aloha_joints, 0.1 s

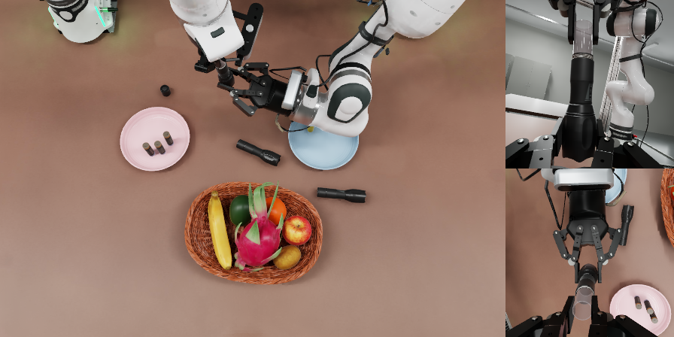R joints 29 14 20 -88 6 95 -24, 369 -53 359, -20 4 -98, 94 -29 -20, 23. L joints -18 36 -20 -121 -110 94 147, 349 -46 247, -23 -93 28, -94 29 19, 38. Camera 856 33 1050, -33 -2 -94, 0 100 -2
[-0.310, 0.635, -0.349, -2.110, -1.916, 1.641, 2.573, 0.42, 0.511, 0.244, 0.358, -1.542, 0.096, 1.660, -0.413, 0.25]

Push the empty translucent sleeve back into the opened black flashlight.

[-0.313, 0.641, -0.347, -2.105, -1.916, 1.644, 2.572, 0.00, 0.512, 0.234, 0.356, -1.567, 0.098, 1.683, -0.414, 0.00]
